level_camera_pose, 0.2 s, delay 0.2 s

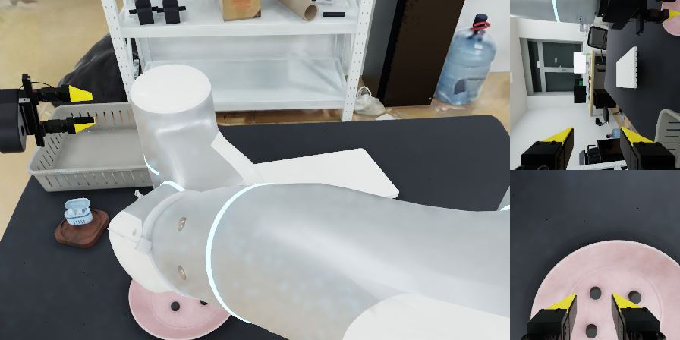R -111 654 437, 0 100 0, 33 0 -95, 34. L -306 445 622, 93 17 32, -17 98 -5, 46. Camera 704, -1 70 72, 100 1 0
R472663359500600500533500405034 L423611406593517532483598495046

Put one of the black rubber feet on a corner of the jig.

R472664359500600500532500405034 L422611406593517533483598494046
